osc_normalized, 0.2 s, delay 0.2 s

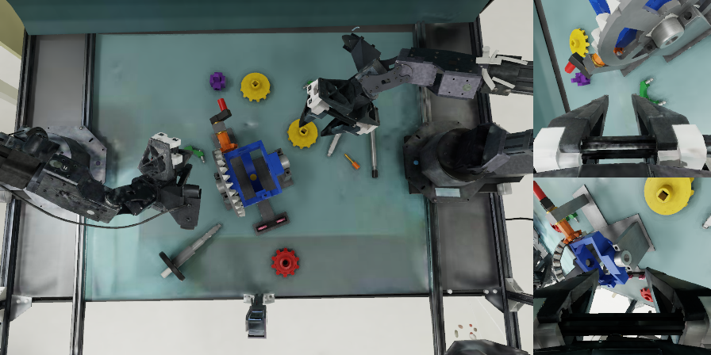R 46 -125 177, -18 54 -82, -19 -84 -51, 57. L -14 144 143, 51 -41 -75, -76 20 -62, 27. Camera -161 -10 797, 16 -2 -99, -2 -100 2

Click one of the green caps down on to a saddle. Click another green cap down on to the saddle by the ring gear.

[0.054, -0.029, 0.003, 0.038, -0.112, 0.182, -0.88, 0.043, 0.022, 0.002, 0.168, 0.064, -0.092, 0.09]
